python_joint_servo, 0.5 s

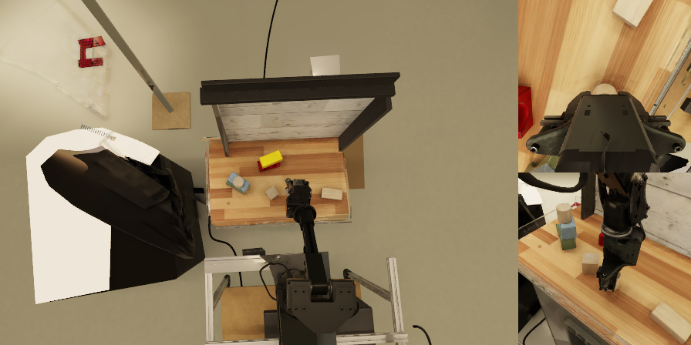R joints -3 4 45 1 40 65, 236 -12 40, 1 -1 -100, -94 -35 -1, 28. Camera 172 86 910, 16 -1 -99, -5 -100 0
arm.servo_j([-0.058, 0.072, 0.779, 0.023, 0.704, 1.137])
arm.gripper.move(0.028)

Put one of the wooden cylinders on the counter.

arm.servo_j([-0.065, 0.122, 0.802, 0.025, 0.644, 1.130])
arm.gripper.move(0.018)
